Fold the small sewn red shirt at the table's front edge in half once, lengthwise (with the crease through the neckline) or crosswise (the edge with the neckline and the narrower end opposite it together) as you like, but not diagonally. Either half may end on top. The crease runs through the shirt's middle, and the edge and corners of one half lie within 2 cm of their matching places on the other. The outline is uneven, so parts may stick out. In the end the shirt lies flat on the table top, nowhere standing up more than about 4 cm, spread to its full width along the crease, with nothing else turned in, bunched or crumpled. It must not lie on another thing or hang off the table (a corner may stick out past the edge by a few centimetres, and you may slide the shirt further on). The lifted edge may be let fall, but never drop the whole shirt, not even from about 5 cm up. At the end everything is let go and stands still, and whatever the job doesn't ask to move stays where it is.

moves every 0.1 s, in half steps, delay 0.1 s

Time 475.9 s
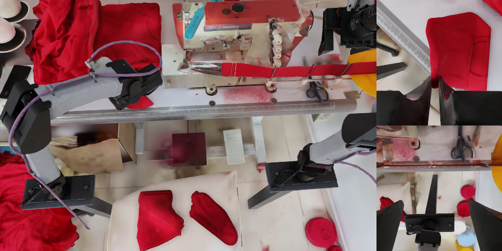C567 R600653373497589545600500506087 L438702361448572546569503572009

L552508546502522504492
L548516542500520502492
L546522540500518500492
L544526538498518500492
L544528538494520502492
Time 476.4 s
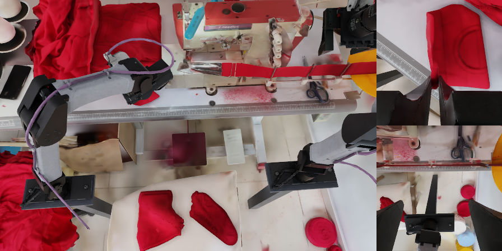C567 R600653373497589545600500506087 L446708369452571551577507563009

L543528534492520502492
L535516526494516498492
L533510526492516496492
L533504530492514494492
L535504534492514494492
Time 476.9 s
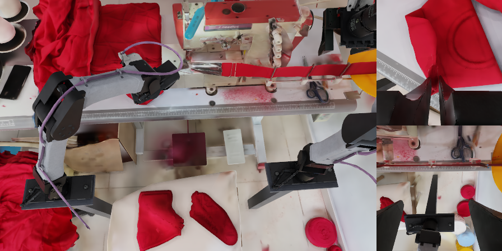C567 R600653373497589545600500506087 L451716372455574550584515553009

L531504531494510492492
L529506531494508490492
L527514527493508488492
L527520525491508486492
L527526523487508485492
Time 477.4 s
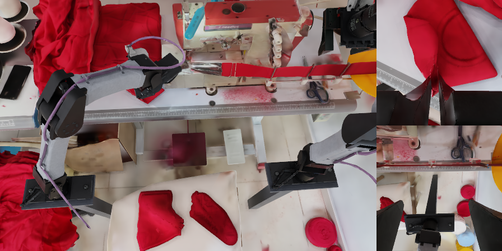C567 R600653373497589545600500506087 L454715376460576551588517544009

L523532517483508487492
L518534507484508491492
L512534499486506493492
L508528492488504497492
L508518492492504498492
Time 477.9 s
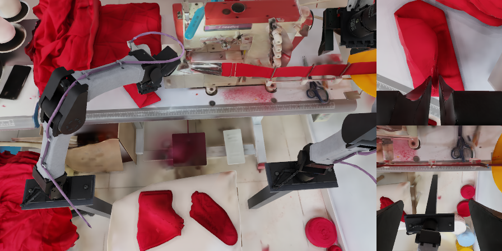C567 R600653373497589545600500506087 L457718379466581548590514541009

L508502496
L506496500
L504496500
L504496500
L504494500
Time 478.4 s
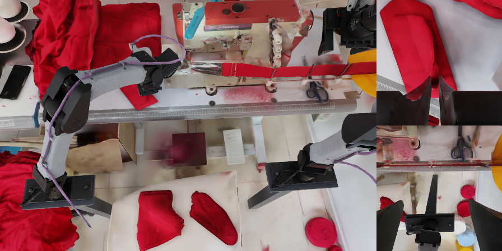C567 R600653373497589545600500506087 L457720378466582546591515539009

L504494500
L504494500
L504494500
L502494502
L502494502
L502494502
L502494502
L502494500
L502494500
L500494502
L500494502
L502494500
L500494500
L500494502
L500496502
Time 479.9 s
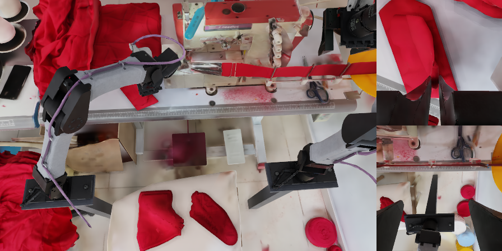C567 R600653373497589545600500506087 L458719378467582546591514539009

hold
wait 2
L500500500500500500517
L500500500500500500517
L500500500500500500513
hold
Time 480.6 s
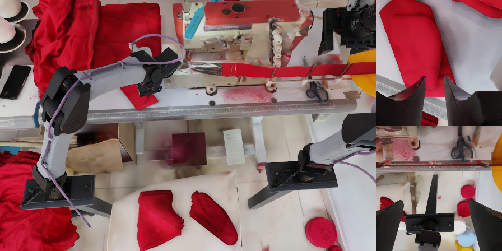C567 R600653373497589545600500506087 L458719378467582546591514539025

hold
hold
L500498500500500500515
L500496500500500500515
L496480500500500500509
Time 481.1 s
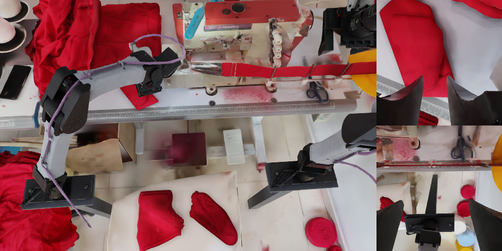C567 R600653373497589545600500506087 L458719378467582546591514539035

L494464498
L476432493
L464404492
L437392485
L413396476
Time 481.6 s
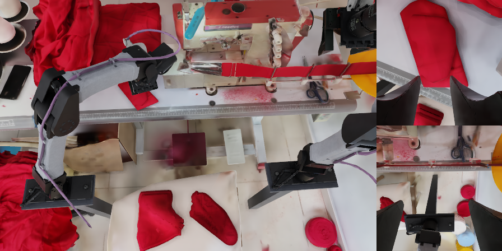C567 R600653373497589545600500506087 L453709376467582546591514539039

L413434470
L433472471494502504500
L455498476490504506500
L465510478490504508500
L469506483492502506500
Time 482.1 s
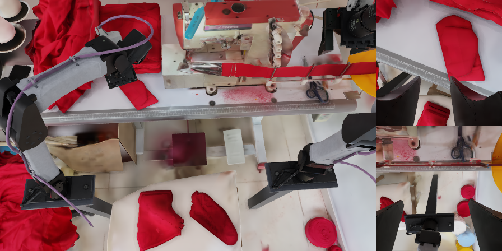C567 R600653373497589545600500506087 L440694372468582549591511541039

L473502485492502504500
L475500487494502502500
L477502487494502504500
L479504487494502504500
L478504489494502504500
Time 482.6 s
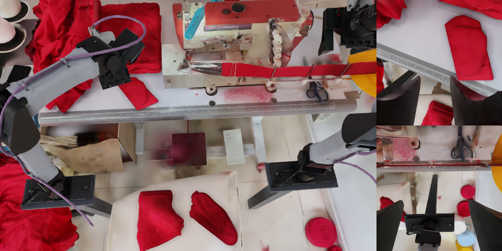C567 R600653373497589545600500506087 L436692371468581549591511540039

L480508489494500504500
L486508491494500502500
L492510492494500502500
L492512494492502504500
L492512494492502504500
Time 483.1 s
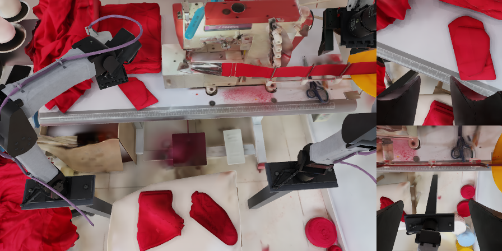C567 R600653373497589545600500506087 L435692370468581549591511540039

L492512494494500502500
L494510496
L496510496
L498506498
L500504498
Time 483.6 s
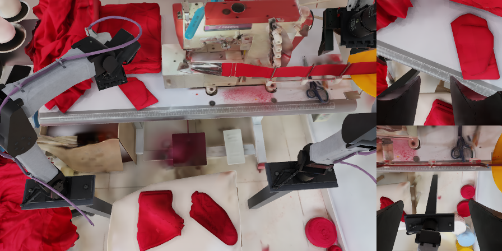C567 R600653373497589545600500506087 L434693369468582547591513540039

hold
hold
hold
hold
hold
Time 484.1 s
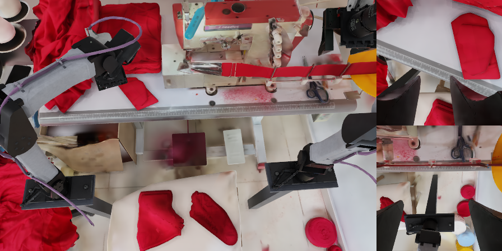C567 R600653373497589545600500506087 L434693369468582547591513540039

hold
hold
hold
hold
hold
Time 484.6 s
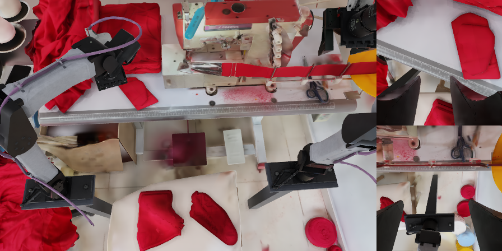C567 R600653373497589545600500506087 L434693369468582547591513540039

hold
hold
hold
hold
hold
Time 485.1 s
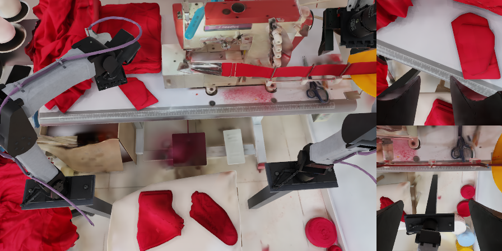C567 R600653373497589545600500506087 L434693369468582547591513540039

done
